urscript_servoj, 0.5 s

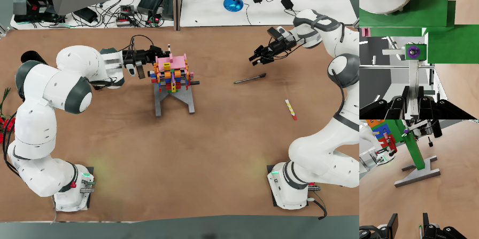R joints -28 50 25 -84 36 92 -107, 601 -402 149, -33 86 -39, 91 19 -36, 42. L joints -46 34 25 -112 -123 99 -128, 578 57 239, 11 -99 -2, -1 2 -100, 14. Camera -177 3 1172, 39 0 -92, -1 -100 0
servoj([-0.4972, 0.8778, 0.4381, -1.4602, 0.6321, 1.6121, -1.8749]) # right
rq_move(128) # right
servoj([-0.8087, 0.5885, 0.4367, -1.9599, -2.1412, 1.7298, -2.2420]) # left
rq_move(214) # left

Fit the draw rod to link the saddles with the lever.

servoj([-0.5610, 0.9998, 0.4155, -1.3276, 0.5896, 1.5465, -2.0282]) # right
rq_move(129) # right
rq_move(254) # left
